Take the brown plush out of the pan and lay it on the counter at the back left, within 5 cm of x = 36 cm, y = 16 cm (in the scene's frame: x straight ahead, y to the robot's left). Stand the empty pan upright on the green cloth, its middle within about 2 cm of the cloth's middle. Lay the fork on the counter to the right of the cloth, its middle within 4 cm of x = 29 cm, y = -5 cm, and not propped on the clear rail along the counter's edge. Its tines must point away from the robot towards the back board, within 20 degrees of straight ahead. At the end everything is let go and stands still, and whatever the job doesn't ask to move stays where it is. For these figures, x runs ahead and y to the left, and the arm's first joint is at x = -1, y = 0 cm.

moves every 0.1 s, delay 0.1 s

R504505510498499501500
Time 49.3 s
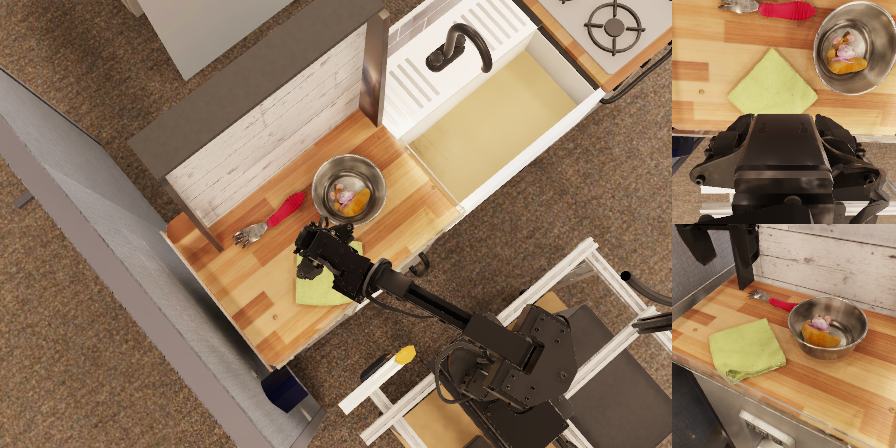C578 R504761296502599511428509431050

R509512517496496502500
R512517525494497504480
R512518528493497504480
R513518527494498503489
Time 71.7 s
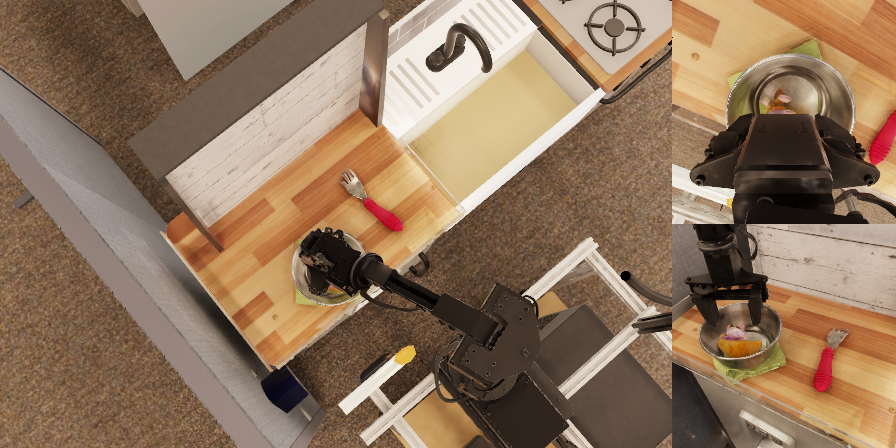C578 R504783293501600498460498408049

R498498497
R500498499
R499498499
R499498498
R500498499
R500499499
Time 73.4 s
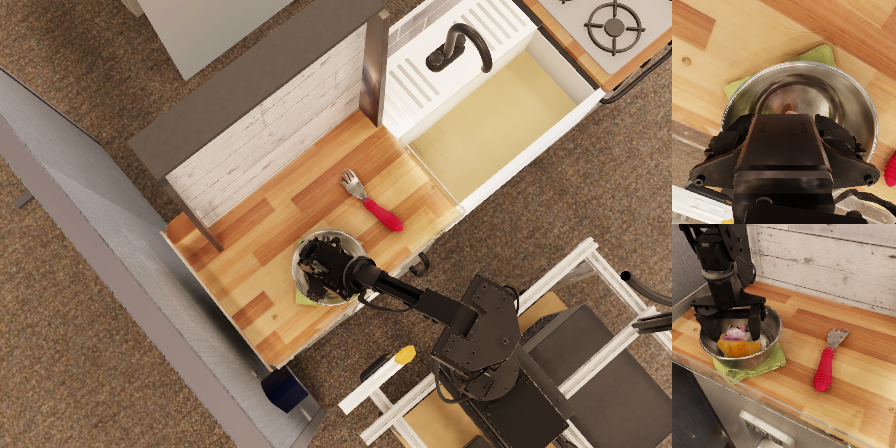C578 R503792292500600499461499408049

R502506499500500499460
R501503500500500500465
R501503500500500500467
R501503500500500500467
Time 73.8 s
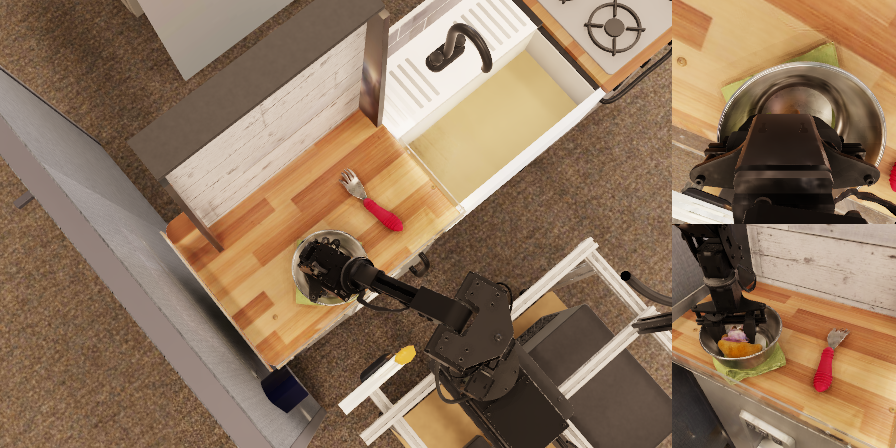C578 R503793292501600498461499408033

R500502500500500500468
hold
R500492500
R500481500
R500469500
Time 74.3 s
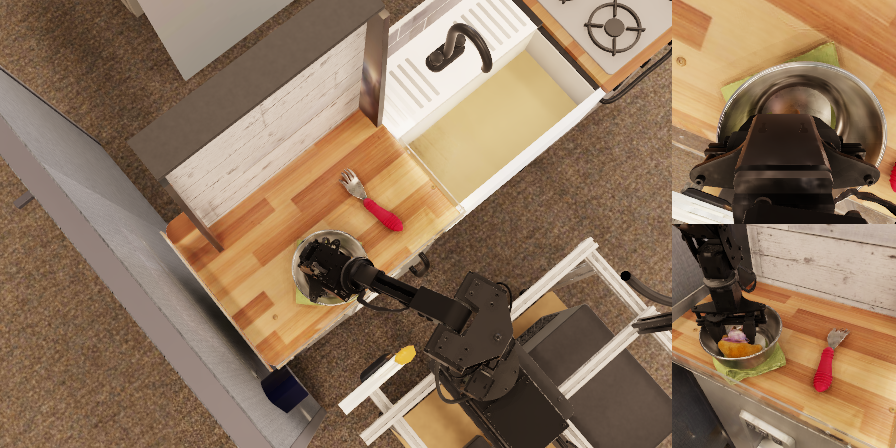C578 R504793291502600498461499408033

R499460501
R497463502
R497470502
R499483502
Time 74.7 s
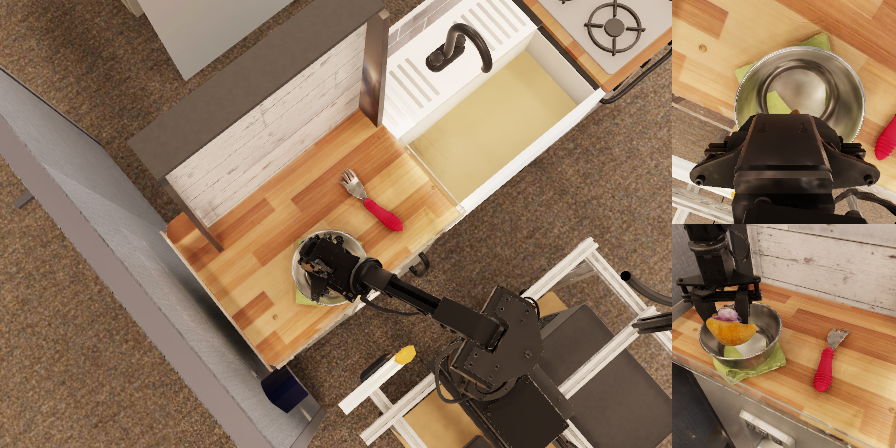C578 R505781291503600497461498408033

R499492502
R500496501
R500496501
R500496501
R500496501
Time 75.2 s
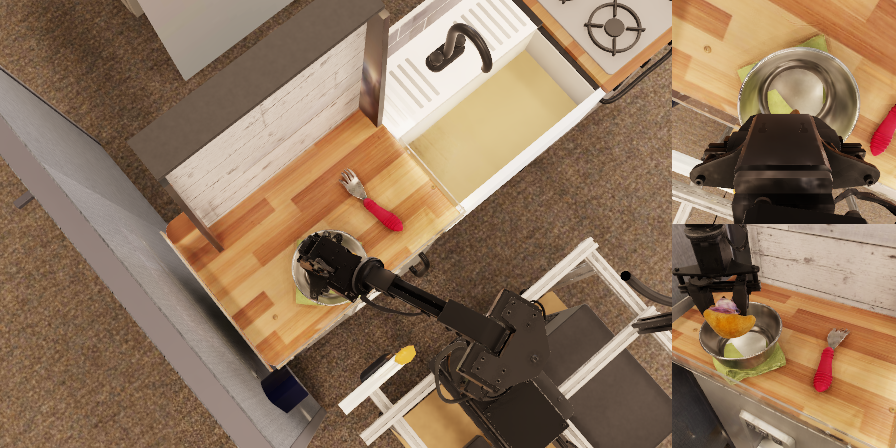C578 R504779291503600497461498408033

R500497501
R500498501
hold
hold
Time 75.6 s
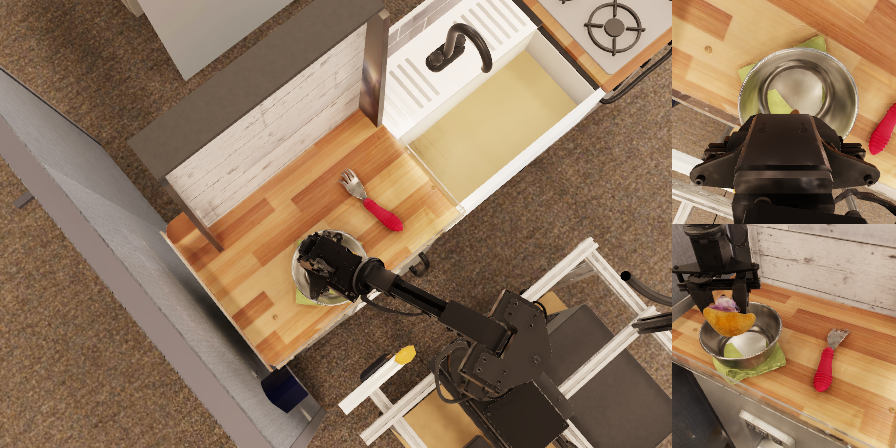C578 R504778291502600497461498408033

R485500503500499501490
R470502505500498500490
R476503503
R477507501499491498490
R471505504499485499490
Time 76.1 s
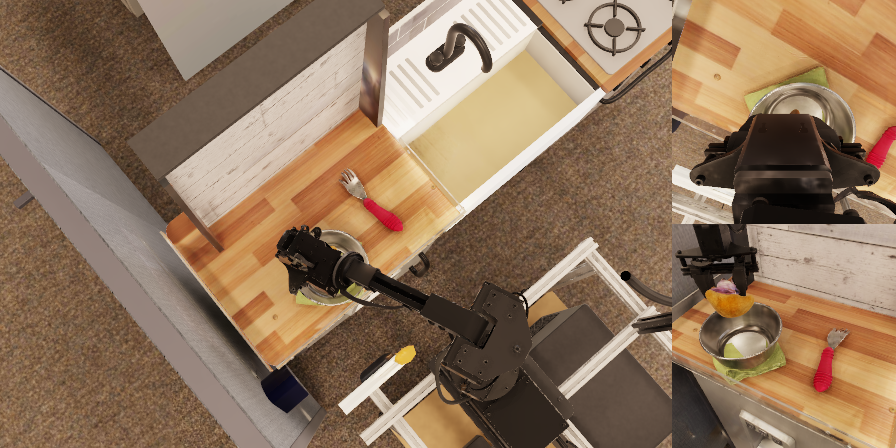C578 R496777293501600499464499407033

R476506503499488499490
R481506502499487499490
R480505502499482499490
R477505502500481499490
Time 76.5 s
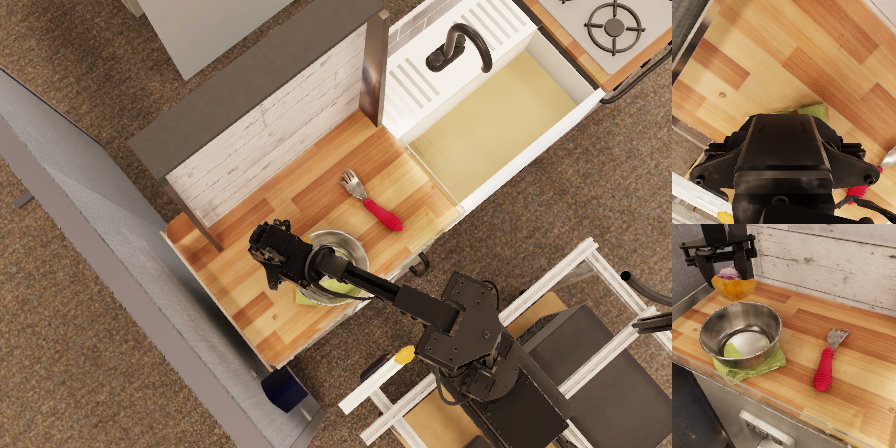C578 R486778295501600499483499401033

R478506501499480499490
R479509501499480499490
R479512503499481499490
R483522501499484499490
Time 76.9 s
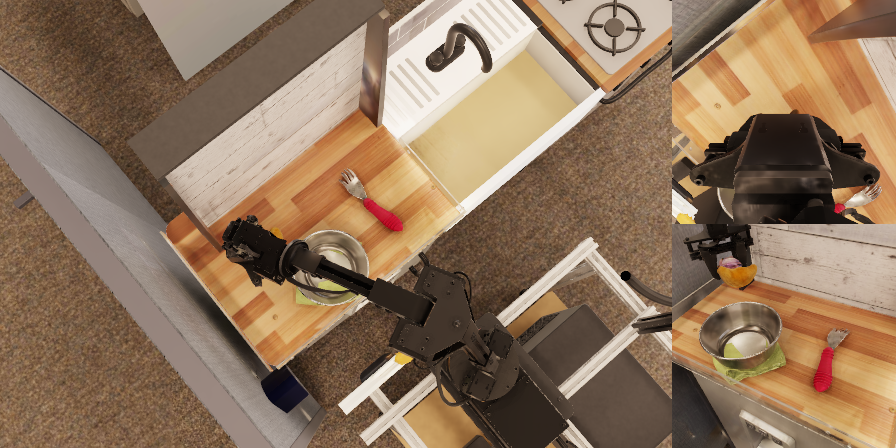C578 R478779297501600500511500401033

R487528500499489499490
R490527499499491499490
R491520499500493500490
R495517499500497501490
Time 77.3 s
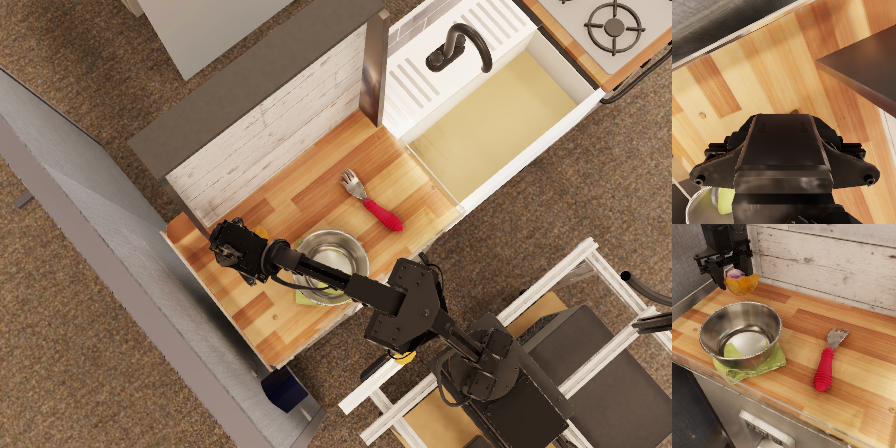C578 R474787297503600499527498404033

R497516499
R499514499
R499513498
R500513498
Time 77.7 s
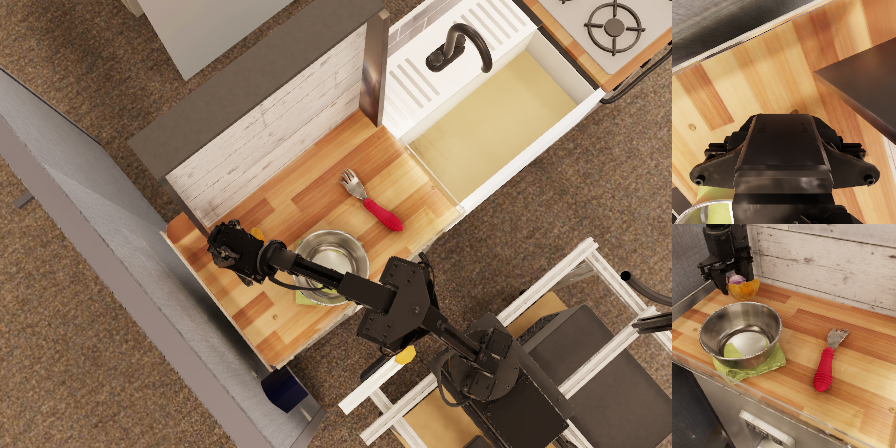C578 R472791298501600500528500404033

R500513499
R500513498
R500512498
R501509497
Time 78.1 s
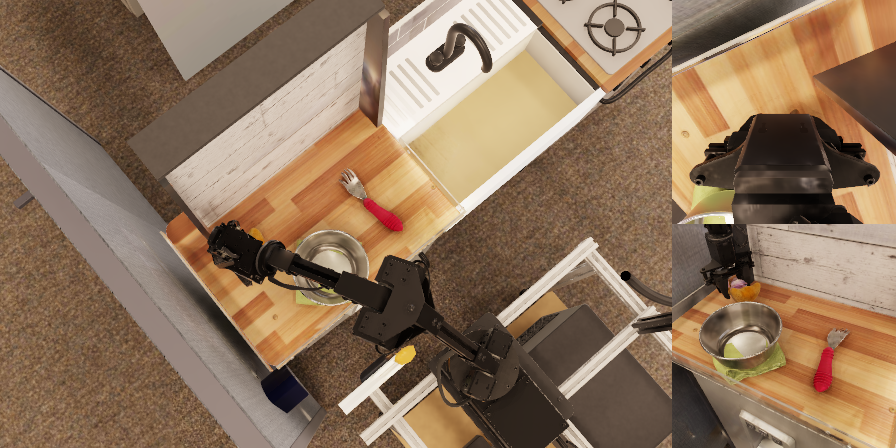C578 R472793298501600500528500404033

R501506497
R501505498
R500505498
R500505498499499500518
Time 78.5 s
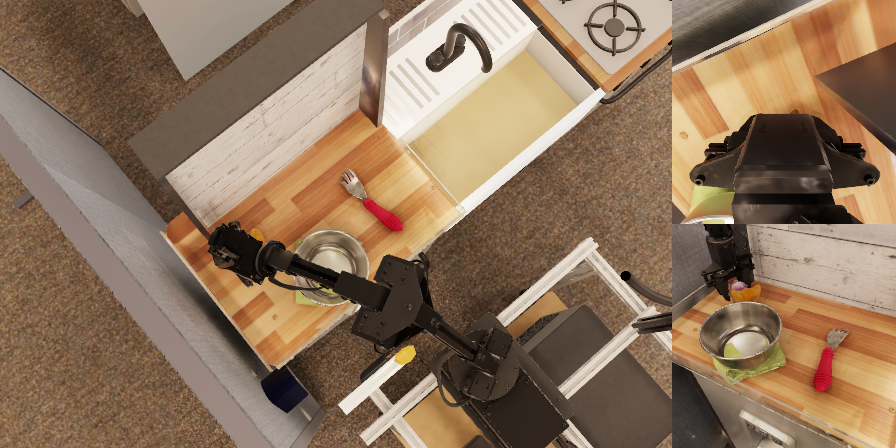C578 R472794298501600500528500404032

R500503499499499500518
R501502499500500499516
hold
hold
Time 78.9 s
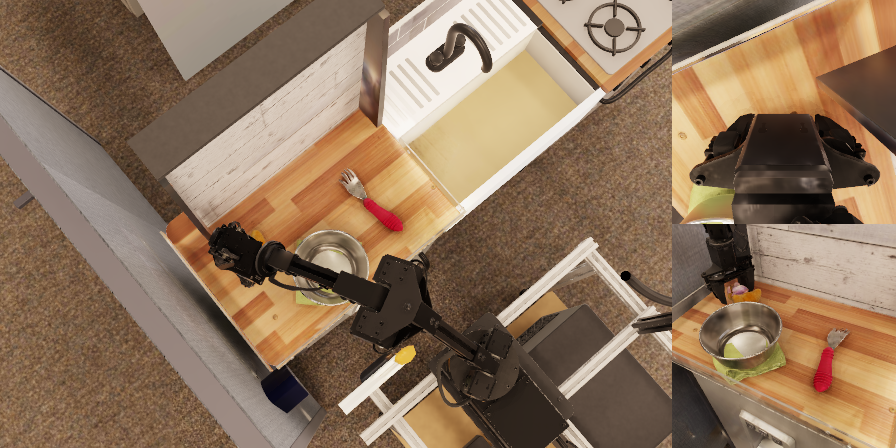C578 R472795298501600500529500404049

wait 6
R499488500
R500477500
R501463500
R501451501
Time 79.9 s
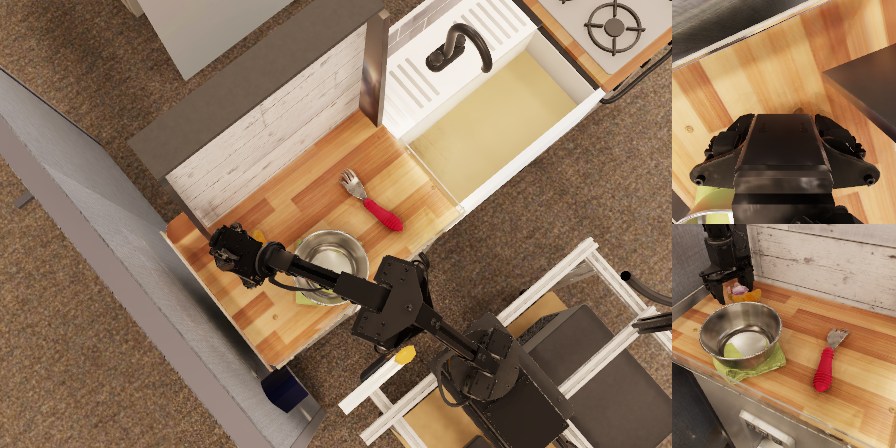C578 R473792297505600498529497404049

R514454502
R529463502
R534477501
R530488504
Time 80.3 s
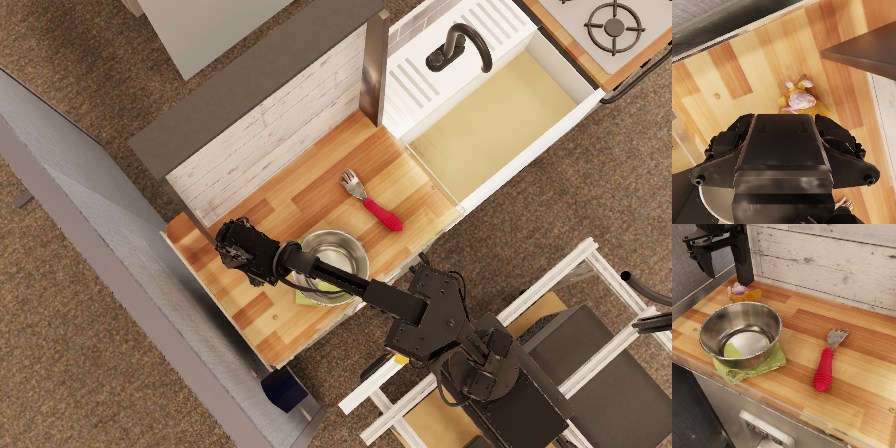C578 R479777296502600500530499405049

R524493503
R518494502
R513494503
R511495503
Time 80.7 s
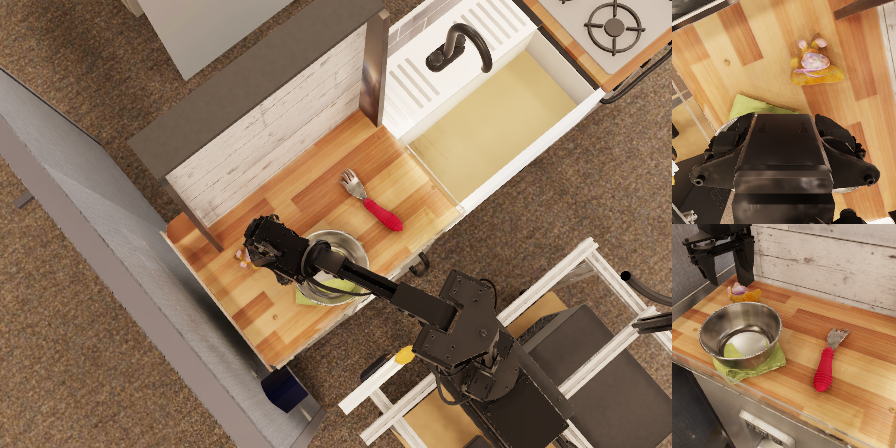C578 R488775296504600498530497405049

R509496503
R509496503
R508496503
R508496503
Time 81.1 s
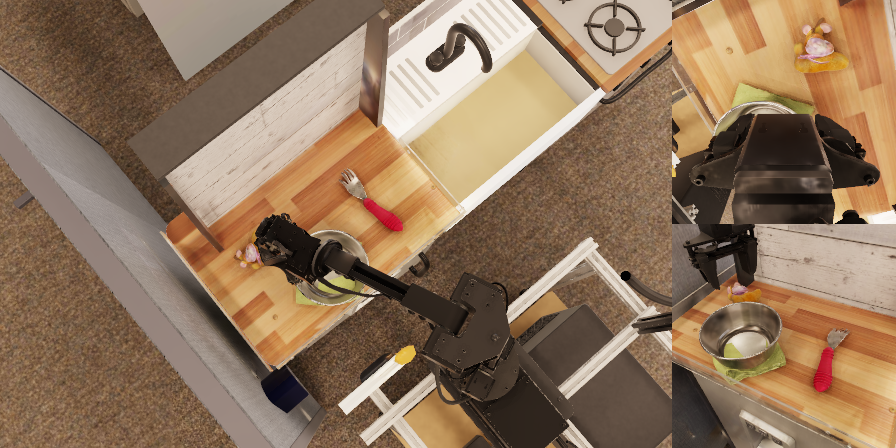C578 R491775296504600498530497404049

R508496503
R507496503
R503496503
R501497502
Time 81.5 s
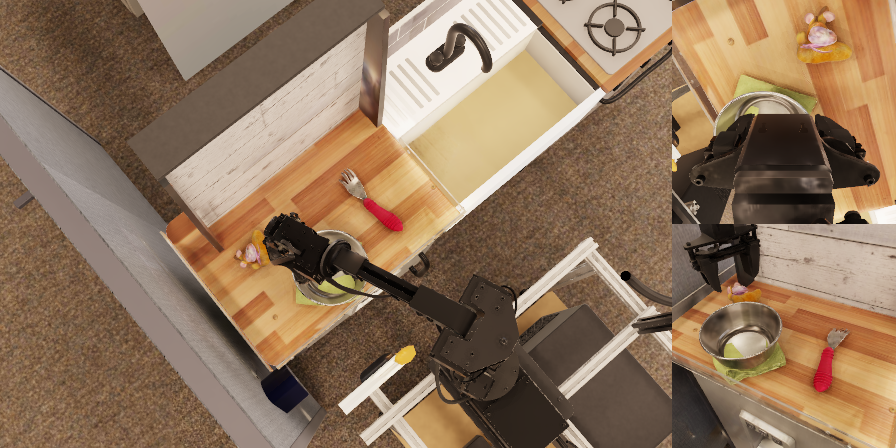C578 R494774296503600498529497404049

R501497502
R500497503
R500498503
R501498502
R500498501
hold
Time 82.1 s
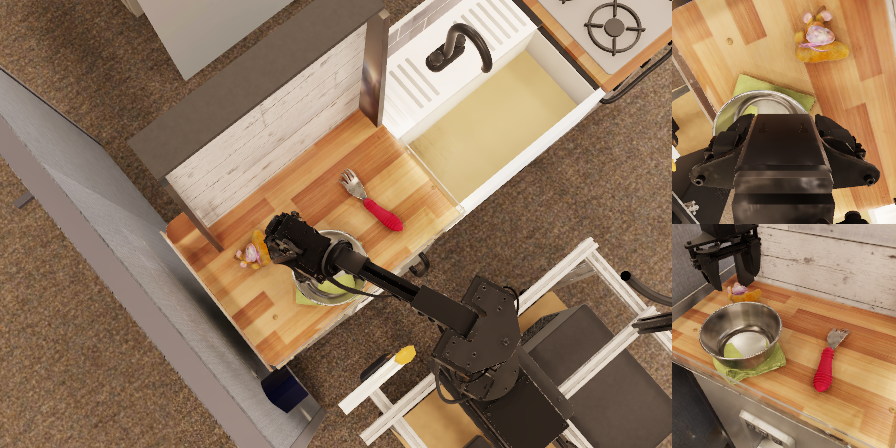C578 R494774296503600499529498404049

hold
hold
hold
hold
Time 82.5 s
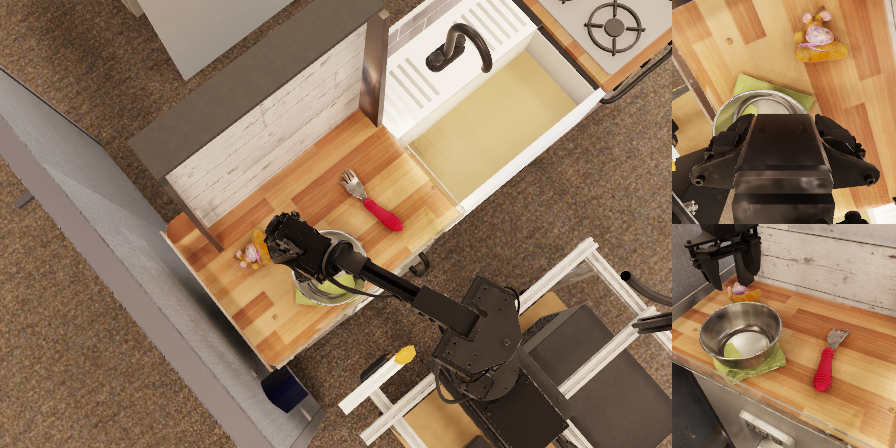C578 R494773297503600499529498404049

hold
hold
hold
hold
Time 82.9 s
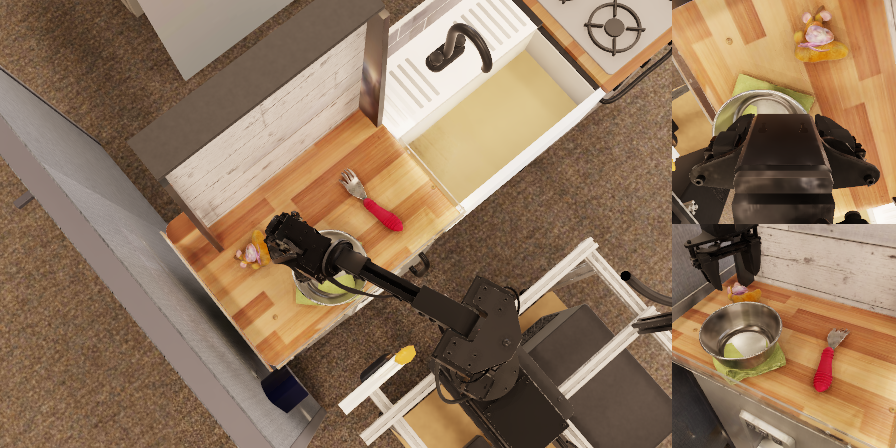C578 R494773297503600499529498404049

hold
hold
hold
hold
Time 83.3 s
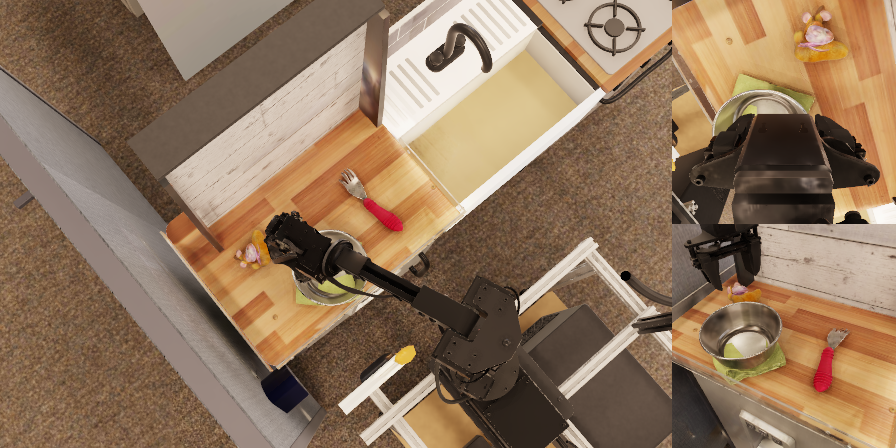C578 R494773297503600499529498404049

done
